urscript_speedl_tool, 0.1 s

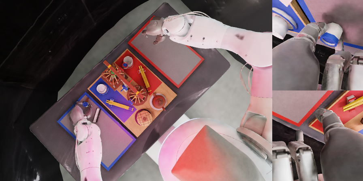R 84 859 360, -1 100 0, 73 1 -69, 43, tips -51 -68 200, -48 -120 200, -25 -78 96, -5 -80 91, 13 -87 81. L -305 977 -4, 10 91 40, -97 0 24, 28, tips -46 77 195, -46 114 196, -27 76 99, -5 79 94, 13 84 84. Camera 1010, 0 100 9, 100 0 0

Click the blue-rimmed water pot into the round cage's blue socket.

speedl(in_tool([0.000, 0.000, 0.000, 0.00, 0.00, 0.00]), a=5) # right
rq_move(134) # right
set_thumb([0.000, 0.000, 0.000]) # right
set_index([0.000, 0.000, 0.000]) # right
set_middle([0.000, 0.000, 0.000]) # right
set_ring([0.000, 0.000, 0.000]) # right
set_little([0.000, 0.000, 0.000]) # right
speedl(in_tool([-0.003, 0.009, 0.001, 0.01, -0.03, 0.00]), a=5) # left
rq_move(208) # left
set_thumb([0.000, 0.000, 0.000]) # left
set_index([0.000, 0.000, 0.000]) # left
set_middle([0.000, 0.000, 0.000]) # left
set_ring([0.000, 0.000, 0.000]) # left
set_little([0.000, 0.000, 0.000]) # left
